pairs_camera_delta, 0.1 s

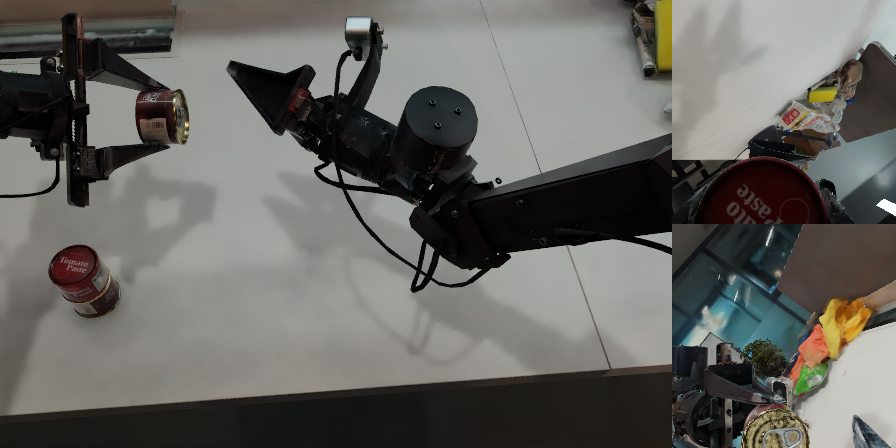R -78 -132 559, -86 -49 12, 15 -1 99, 87. L -176 -104 576, 76 -3 65, -1 -100 -4, 52. Camera 609, 0 -56 -83

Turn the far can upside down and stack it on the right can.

R: position x=+25 y=+9 z=-2 rotation rx=+0.5 ry=+6.0 rz=-4.5 grip=+1 | L: position x=-7 y=+13 z=-6 rotation rx=+2.8 ry=-4.6 rz=+6.5 grip=-12
